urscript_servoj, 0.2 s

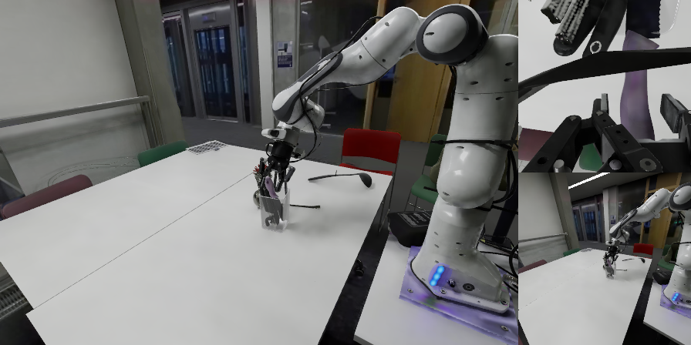R joints -10 5 8 -128 41 129 -126, 543 82 231, 7 51 -86, -99 -8 -13, 55. Camera 90 750 657, 54 -73 -41, -81 -58 -5
servoj([-0.1767, 0.0942, 0.1439, -2.2355, 0.7145, 2.2577, -2.2034])
rq_move(94)

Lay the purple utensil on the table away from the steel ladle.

servoj([-0.1826, 0.0929, 0.1471, -2.2323, 0.7139, 2.2516, -2.2020])
rq_move(95)
